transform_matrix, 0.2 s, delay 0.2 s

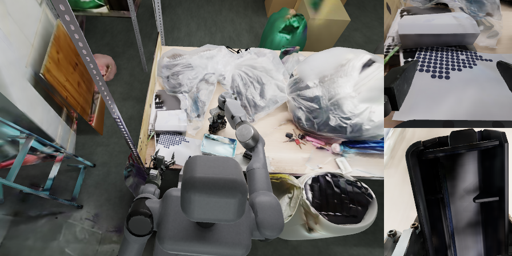R 661 -90 16, -4 6 -100, 84 54 0, 43. L 416 220 120, 95 -13 -28, -14 -99 -2, 88. Camera -125 46 1282, 52 3 -85, 7 -100 2
right matrix: -0.537 0.843 -0.043 0.661 0.841 0.538 0.058 -0.090 0.072 -0.005 -0.997 0.016; gripper: 0.043
left matrix: 0.274 -0.142 0.951 0.416 -0.056 -0.990 -0.132 0.220 0.960 -0.017 -0.279 0.120; gripper: 0.088

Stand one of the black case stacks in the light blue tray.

right matrix: -0.524 0.851 -0.042 0.659 0.848 0.526 0.072 -0.089 0.083 0.002 -0.997 0.015; gripper: 0.000
